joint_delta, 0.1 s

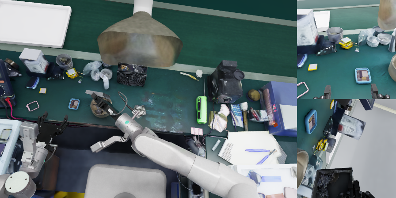R joints 30 20 -73 -91 -75 14 4, 424 153 131, 62 78 -13, -20 31 93, 2. L joints 48 22 -9 -122 -22 5 1, 348 297 69, 94 -7 -34, -7 -100 0, 70. Camera 148 15 847, 37 -8 -93, 6 -99 11

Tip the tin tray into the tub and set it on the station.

R497503481515455518465498 L500500500500500500500501
